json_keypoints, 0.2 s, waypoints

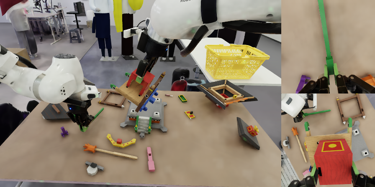R 441 16 281, 14 29 -95, 91 -42 0, 69. L 385 283 34, -2 0 -100, -35 -94 0, 14. Camera -101 18 577, 82 1 -57, 3 -100 2
{"right": {"points": [424.4, -19.3, 394.7, 400.8, 34.8, 281.2, 481.2, -2.7, 281.3]}, "left": {"points": [386.6, 282.6, 153.9, 378.8, 266.9, 34.0, 390.6, 298.7, 33.9]}}

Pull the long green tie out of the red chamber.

{"right": {"points": [424.4, -19.3, 394.7, 419.0, 26.3, 281.2, 463.1, 5.7, 281.3]}, "left": {"points": [386.8, 283.1, 145.3, 381.5, 273.2, 25.4, 388.5, 291.9, 25.2]}}
